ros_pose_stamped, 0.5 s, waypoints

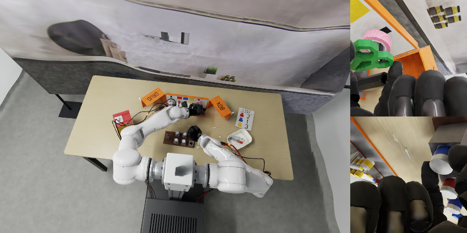R 359 -77 50, 8 5 -100, -86 -51 -10, 19, tips -36 -147 185, -18 -169 182, -25 -129 97, -21 -133 86, 2 -125 79. L 572 -94 129, 89 -4 -46, -5 -100 0, 49, tips -48 116 203, -23 173 199, -20 121 109, -9 124 99, 0 122 84. Camera -181 10 1372, 46 3 -89, 10 -100 1
right_pose: {position: {x: 0.3590, y: -0.0768, z: 0.0496}, orientation: {x: -0.868, y: 0.495, z: -0.023, w: 0.043}}
right_gripper: {position: 0.0194}
right_thumb: {thumb_x: -0.0360, thumb_y: -0.1466, thumb_z: 0.1850}
right_index: {index_x: -0.0184, index_y: -0.1693, index_z: 0.1819}
right_middle: {middle_x: -0.0253, middle_y: -0.1288, middle_z: 0.0975}
right_ring: {ring_x: -0.0209, ring_y: -0.1335, ring_z: 0.0864}
right_little: {little_x: 0.0020, little_y: -0.1247, little_z: 0.0791}
left_pose: {position: {x: 0.5715, y: -0.0944, z: 0.1292}, orientation: {x: 0.853, y: -0.021, z: 0.521, w: 0.013}}
left_gripper: {position: 0.0485}
left_thumb: {thumb_x: -0.0485, thumb_y: 0.1157, thumb_z: 0.2025}
left_index: {index_x: -0.0229, index_y: 0.1730, index_z: 0.1992}
left_middle: {middle_x: -0.0204, middle_y: 0.1212, middle_z: 0.1095}
left_ring: {ring_x: -0.0087, ring_y: 0.1236, ring_z: 0.0991}
left_little: {little_x: -0.0005, little_y: 0.1216, little_z: 0.0842}

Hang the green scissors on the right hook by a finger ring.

right_pose: {position: {x: 0.3590, y: -0.0766, z: 0.0497}, orientation: {x: -0.868, y: 0.495, z: -0.023, w: 0.043}}
right_gripper: {position: 0.0000}
right_thumb: {thumb_x: -0.0361, thumb_y: -0.1467, thumb_z: 0.1850}
right_index: {index_x: -0.0187, index_y: -0.1698, index_z: 0.1822}
right_middle: {middle_x: -0.0254, middle_y: -0.1289, middle_z: 0.0974}
right_little: {little_x: 0.0021, little_y: -0.1246, little_z: 0.0793}
left_pose: {position: {x: 0.5844, y: -0.0946, z: 0.1206}, orientation: {x: 0.837, y: -0.018, z: 0.546, w: 0.009}}
left_gripper: {position: 0.0000}
left_thumb: {thumb_x: -0.0486, thumb_y: 0.1157, thumb_z: 0.2025}
left_index: {index_x: -0.0232, index_y: 0.1734, index_z: 0.1993}
left_ring: {ring_x: -0.0087, ring_y: 0.1236, ring_z: 0.0990}
